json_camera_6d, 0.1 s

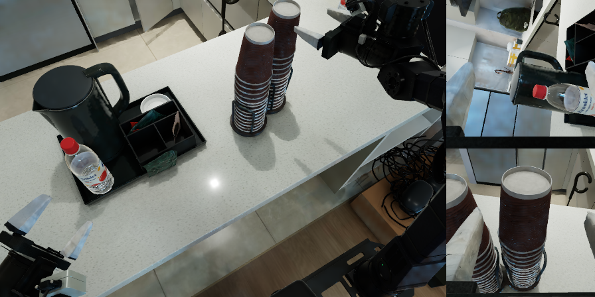R 189 -263 625, -65 -56 52, 75 -58 32, 82. L -242 104 469, 41 -79 46, 24 58 78, 92. Camera 736, 0 -50 -87
{"right": {"position": [0.189, -0.263, 0.625], "rotation": [-0.122, -0.596, -0.793, 0.751, -0.578, 0.319], "gripper": 0.082}, "left": {"position": [-0.242, 0.104, 0.469], "rotation": [0.880, 0.215, -0.425, 0.236, 0.577, 0.782], "gripper": 0.092}}

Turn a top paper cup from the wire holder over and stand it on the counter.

{"right": {"position": [0.164, -0.277, 0.649], "rotation": [-0.117, -0.604, -0.788, 0.746, -0.578, 0.332], "gripper": 0.081}, "left": {"position": [-0.243, 0.104, 0.469], "rotation": [0.879, 0.214, -0.426, 0.237, 0.579, 0.780], "gripper": 0.090}}
